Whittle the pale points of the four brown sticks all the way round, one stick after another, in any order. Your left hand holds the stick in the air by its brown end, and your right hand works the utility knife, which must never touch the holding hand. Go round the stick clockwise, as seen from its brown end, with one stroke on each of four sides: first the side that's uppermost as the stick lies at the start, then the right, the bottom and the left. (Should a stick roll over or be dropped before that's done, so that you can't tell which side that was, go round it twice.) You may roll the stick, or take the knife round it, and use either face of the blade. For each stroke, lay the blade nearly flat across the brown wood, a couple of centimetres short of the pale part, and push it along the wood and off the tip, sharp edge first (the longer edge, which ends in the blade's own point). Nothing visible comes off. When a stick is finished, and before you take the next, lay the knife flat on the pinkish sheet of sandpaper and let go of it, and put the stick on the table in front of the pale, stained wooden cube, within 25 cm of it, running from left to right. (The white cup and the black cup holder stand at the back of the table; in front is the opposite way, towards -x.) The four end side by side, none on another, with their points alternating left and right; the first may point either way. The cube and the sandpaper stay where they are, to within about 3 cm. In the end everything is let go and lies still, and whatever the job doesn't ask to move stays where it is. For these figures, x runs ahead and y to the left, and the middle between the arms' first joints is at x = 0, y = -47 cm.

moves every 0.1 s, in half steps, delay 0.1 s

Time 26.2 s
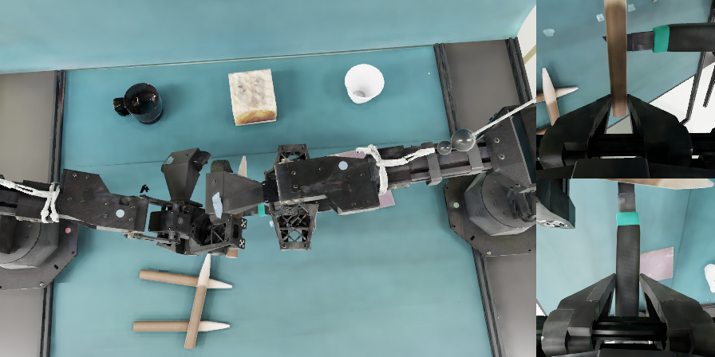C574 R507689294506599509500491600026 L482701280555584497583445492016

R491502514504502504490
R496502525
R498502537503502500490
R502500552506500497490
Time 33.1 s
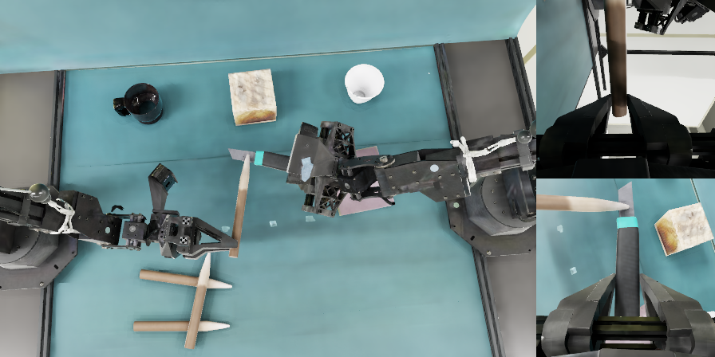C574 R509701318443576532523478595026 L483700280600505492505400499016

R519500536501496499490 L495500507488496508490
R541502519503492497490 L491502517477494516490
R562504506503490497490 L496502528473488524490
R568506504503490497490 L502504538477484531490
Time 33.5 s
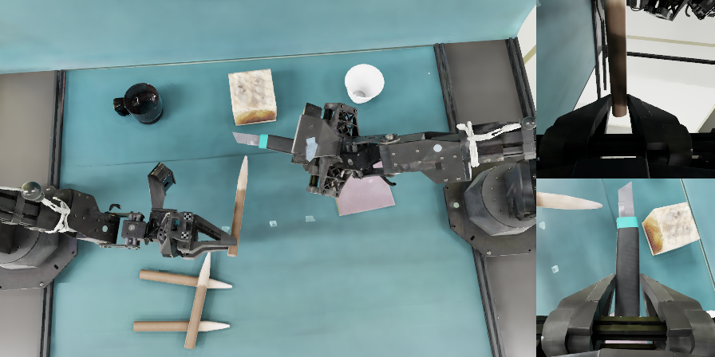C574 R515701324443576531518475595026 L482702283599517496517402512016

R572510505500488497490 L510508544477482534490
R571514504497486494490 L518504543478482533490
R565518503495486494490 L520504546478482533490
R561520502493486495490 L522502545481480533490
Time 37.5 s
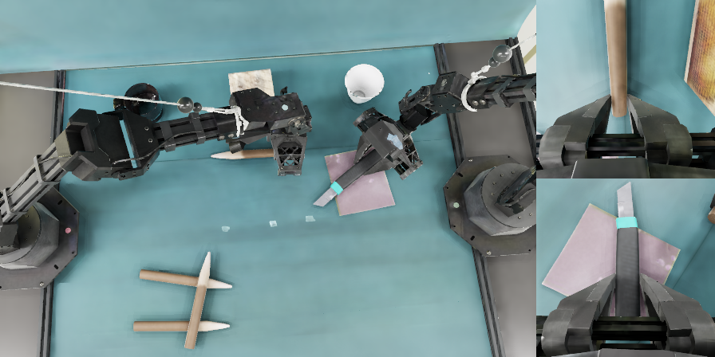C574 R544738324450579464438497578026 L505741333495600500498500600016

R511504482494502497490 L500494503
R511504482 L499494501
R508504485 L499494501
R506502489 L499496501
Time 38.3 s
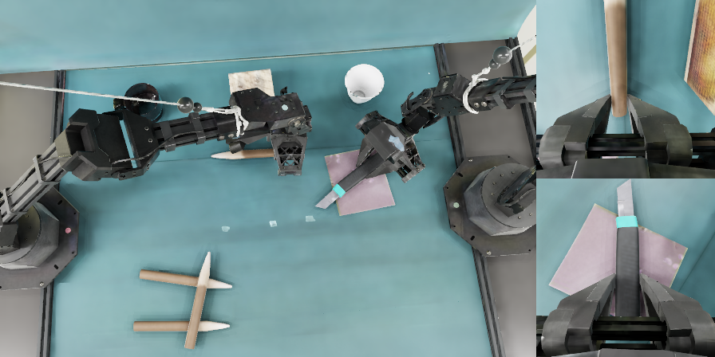C574 R545739323451579463439500579026 L506741333495600500498500600016

L499494501
L499496501
R500500500501498501521 L499496501500498500514
R499500499501498501521 L499496501500498500513
R500500500500500500517 L499494501500498500511
L500494500
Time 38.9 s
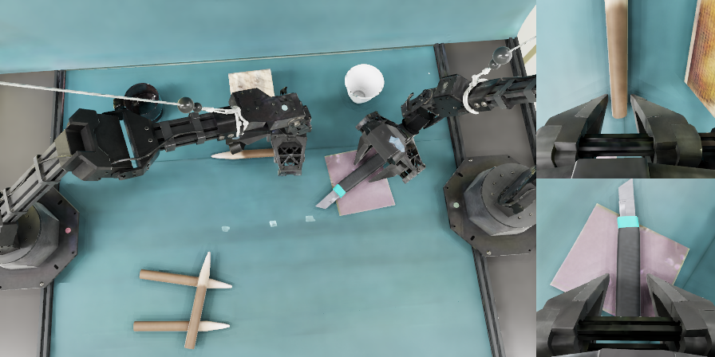C574 R545739322451579462438500579045 L505741334495600500496500600028

L500494500
L501494501
L501494501
L501494501
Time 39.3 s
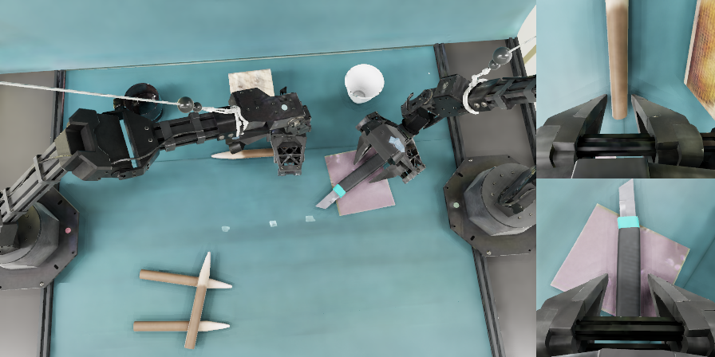C574 R545739322451579462438500579045 L505741334495600500496500600029

L503494500
R499496501 L503472500
R500496500 L503450497
R500494500 L494434478500510497500
R500494500 L488424460500520494500
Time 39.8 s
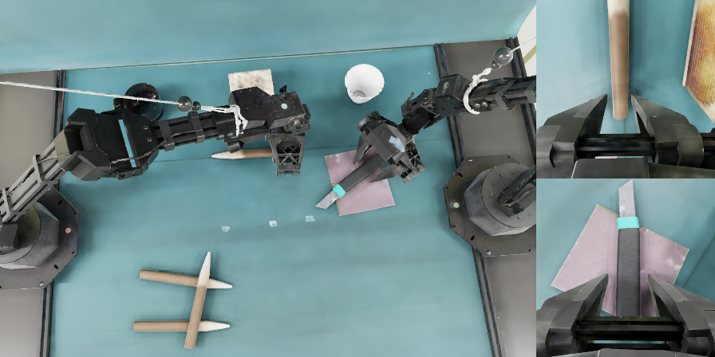C574 R545738322451579462439500579045 L504737333493600500497500600029

R500494500 L483432451500526494500
R499496501 L477450432500528497500
R499496501 L471462423500528497500
R499496501 L469466420500530497500
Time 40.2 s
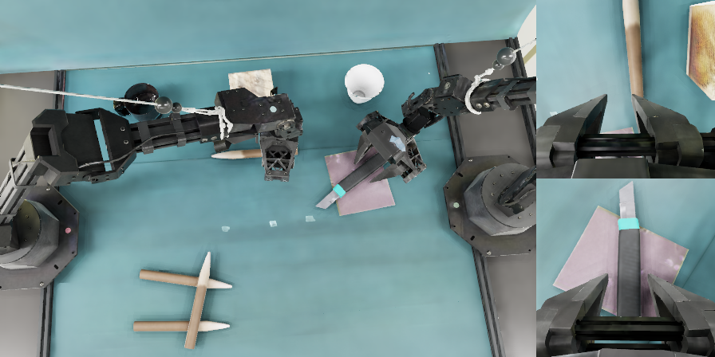C574 R545738322451579462439500579045 L499728324495600500511500599029

R499494501 L466474420499530499500
R500494503 L464478422497530497500
R500494503 L464480422497528497500
R498494504 L463484420500528497500
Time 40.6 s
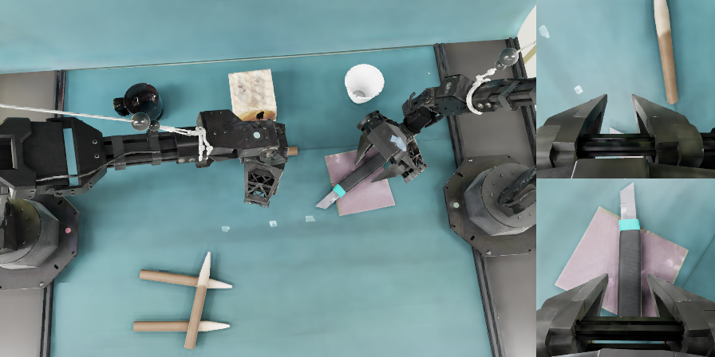C574 R545737322451579462438500579045 L493724312496600500527501596029

R498494504 L463488417500528497500
R498494504 L463490420499530499500
R498494504 L463492420499530499500
R498496504 L462496422500530500500
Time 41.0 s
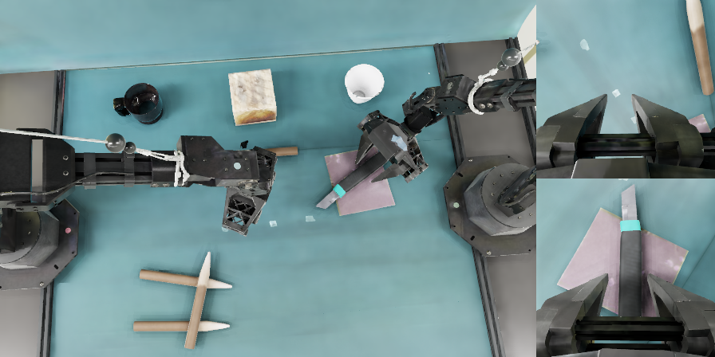C574 R546736322451579462438500579045 L486722299497600501542501591029

R498496504 L463498426500528500500
R498494507 L461500424500532500500
R498492507 L460502426500534500500
R498494507 L469502439500528500500
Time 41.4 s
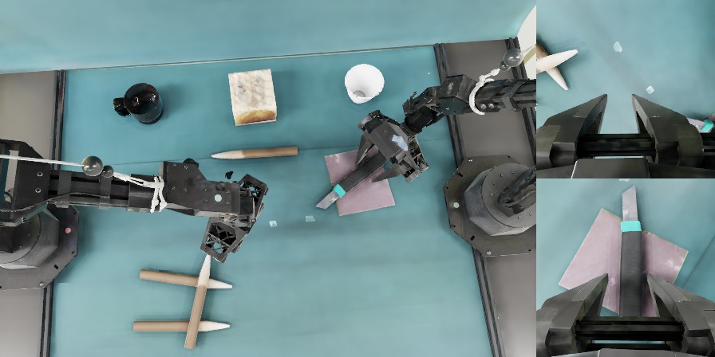C574 R546736322452579461438500578045 L480721286498600501557500582029

R498494507503500500500 L468504437500530500500
R498494507 L464506433500534500500
R497494508 L470506446500528500500
R498494507 L472508445499530501500
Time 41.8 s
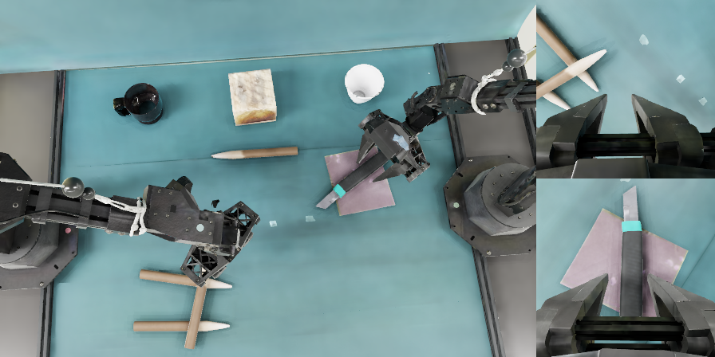C574 R546735322452579462438500578045 L475721276499600501570500572029

R498492507501502499500 L468510443499534501500
R497492508 L464512436500538500500
R497492508 L464510430500540500500
R497492508 L468512437501542501500
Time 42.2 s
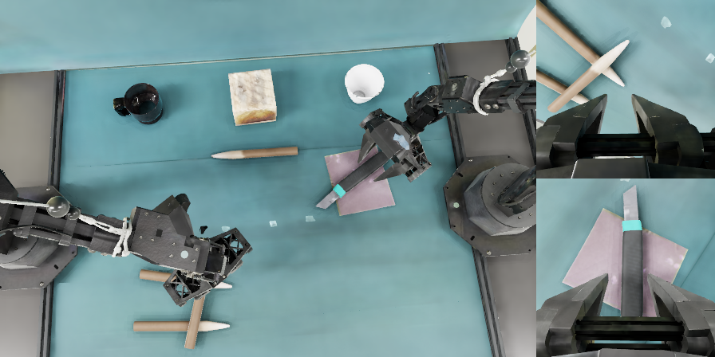C574 R547734322453580462438501579045 L470721266500600501583500556029

R495490510503500500500 L468512443501542501500
R495490510 L470514449501542501500
R495492510 L471514450500542500500
R495492510503500500500 L473516455501542501500
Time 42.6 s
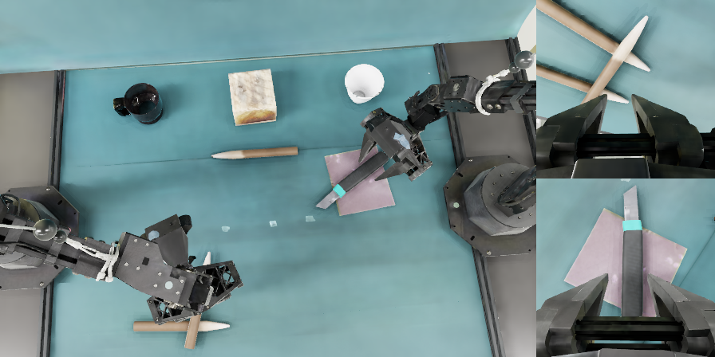C574 R547733322453580462438501579045 L465722257500600501594499535029

R495492510 L474518459501540501500
R495492510503502500500 L476518462501540501500
R495492510 L478520466501538501500
R495494510 L483518475501528501500
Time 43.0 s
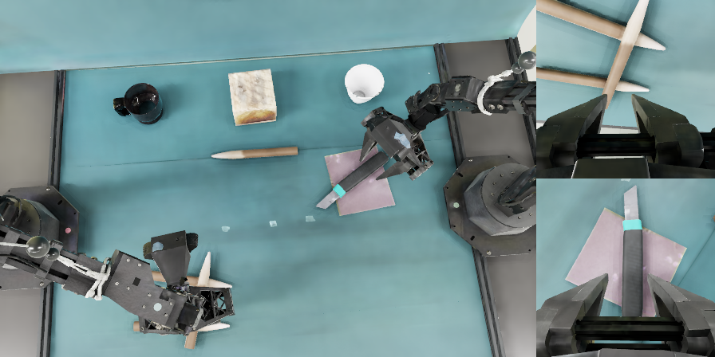C574 R547733322454581463439501579045 L462724251501600501599499512029

R495494510504500502500 L487518482501526501500
R495494510 L487520485501526501500
R495494510 L485522484503524503500
R497496508 L487520485501520504500
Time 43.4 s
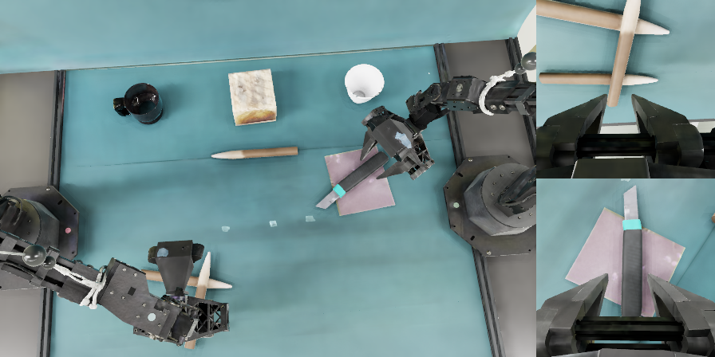C574 R547732322454581464438500579045 L460725248502600500600498499029

R497494508501502499500 L489522488503522503500
R495494510 L489528491503524503500
R495494510 L488532489503526503500
R494494508 L488530492503520506500
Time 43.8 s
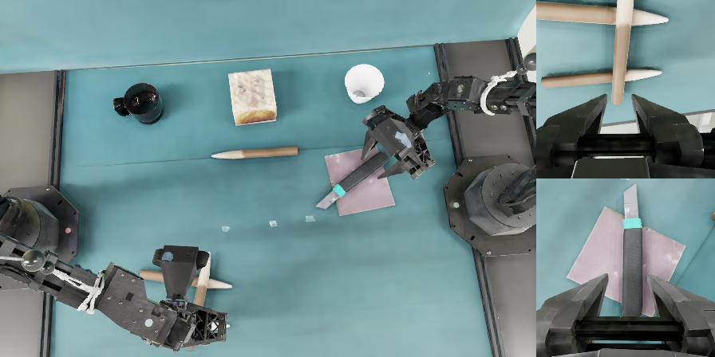C574 R548732322455581464439501579045 L460726247503600500599497487029

R494496508 L490524495503512506500
R494496508 L493520498503506503500
R492496510 L493518498503504503500
R495498507 L493518498503504503500
